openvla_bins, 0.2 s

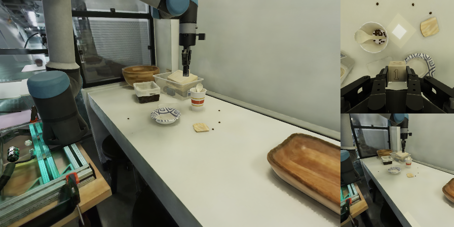R 76 -210 792, 0 91 41, -24 40 -89, 28. Camera 395, -2 -90 -44

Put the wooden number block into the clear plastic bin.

115 110 169 125 145 138 0
